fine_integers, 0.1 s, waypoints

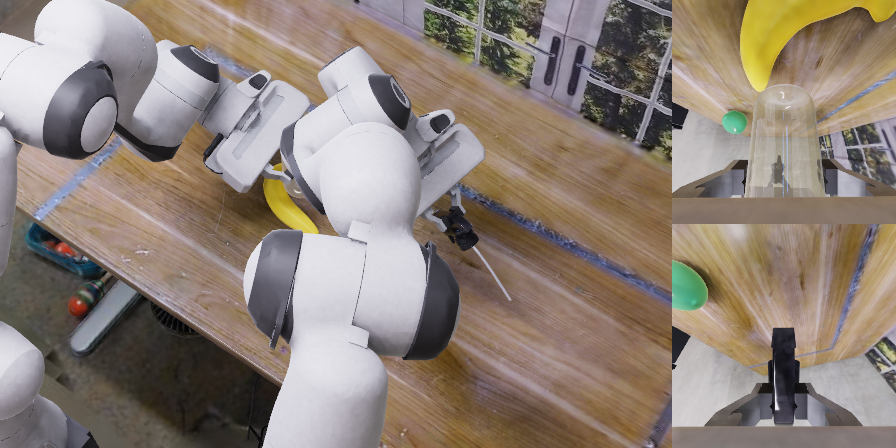R 585 -123 206, -11 -79 -61, 96 -23 13, 16. L 581 153 135, 8 -93 -36, 100 9 0, 57. Camera -155 -428 1438, 44 30 -85, 57 -82 0
58547,-12274,20608,19018,14016,-8129,1555,58061,15278,13493,13929,15282,-9609,5717

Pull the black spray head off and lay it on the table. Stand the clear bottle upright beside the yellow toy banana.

59363,-15325,18849,18450,13211,-8703,989,59621,14343,13522,13846,15279,-9605,5022
